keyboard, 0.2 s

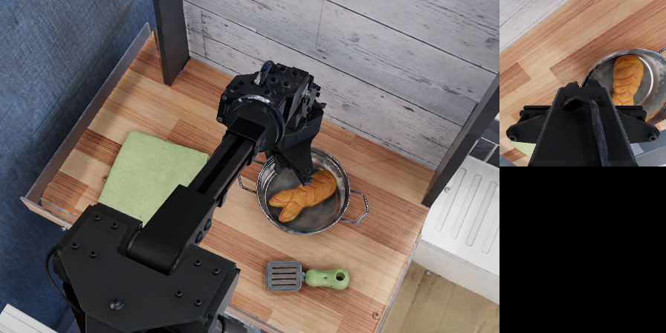R 34 720 300, -1 100 -2, 50 -1 -86, 8. Camera 769, 0 93 37, 100 0 0

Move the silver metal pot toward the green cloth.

> a25 f1 w9 x8
